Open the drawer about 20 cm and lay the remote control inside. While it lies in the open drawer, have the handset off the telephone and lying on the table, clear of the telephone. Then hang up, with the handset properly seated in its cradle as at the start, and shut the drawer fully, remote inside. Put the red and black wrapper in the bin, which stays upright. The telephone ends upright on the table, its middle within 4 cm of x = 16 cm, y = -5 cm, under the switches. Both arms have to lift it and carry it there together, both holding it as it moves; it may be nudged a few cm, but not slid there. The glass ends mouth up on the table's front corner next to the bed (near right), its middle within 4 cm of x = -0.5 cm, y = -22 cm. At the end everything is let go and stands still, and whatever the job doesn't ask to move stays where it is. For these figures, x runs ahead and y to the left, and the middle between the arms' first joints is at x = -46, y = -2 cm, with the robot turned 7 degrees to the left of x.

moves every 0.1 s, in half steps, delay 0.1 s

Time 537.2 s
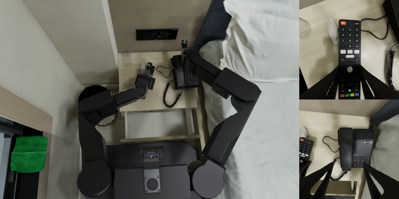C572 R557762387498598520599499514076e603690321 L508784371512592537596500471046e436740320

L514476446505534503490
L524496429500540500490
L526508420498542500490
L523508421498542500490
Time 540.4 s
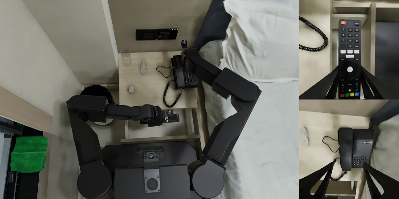C572 R557762387498598520599499514076e603690321 L526782314540592503508500400046e429730320

L503500495
L503500497
hold
hold
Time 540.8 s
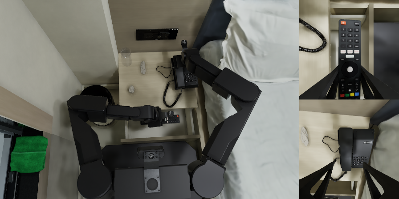C572 R557762387498598520599499514076e603690321 L526782313540591503506500400046e429731320

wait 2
L500512500
L500522500
L500548500
L500572502
L495562503495496503490
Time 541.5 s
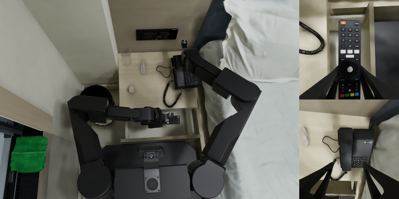C572 R557762387498598520599499514076e603690321 L527786313542591504504502400046e429733320

L494560507497496503490
L498566510
L494584507497496503490
L494592501495496505490
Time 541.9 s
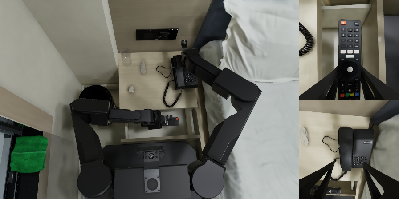C572 R557762387498598520599499514076e603690321 L527798313542591504504502400046e430739318

L495586505497496503490
L496584509
L492586507497496503490
L492586507499496504490
